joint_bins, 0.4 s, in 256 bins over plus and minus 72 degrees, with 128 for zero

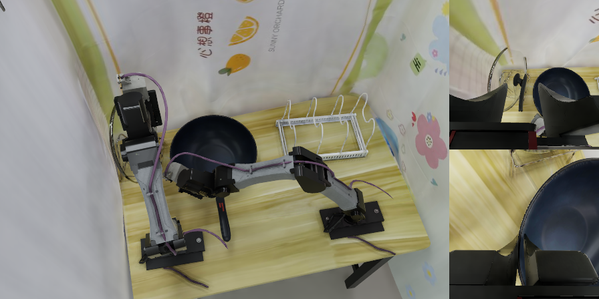R joints 80 130 107 -27 27 6, 175 221 73, 55 47 -69, 81 -52 29, 7. L joints 6 63 102 -62 3 1, 260 328 420, 92 4 -40, 5 -100 1, 55. Camera -446 211 1362, 50 -8 -86, -17 -99 0

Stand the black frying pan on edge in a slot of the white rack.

117 113 130 121 104 134 0 128 128 128 128 128 128 163
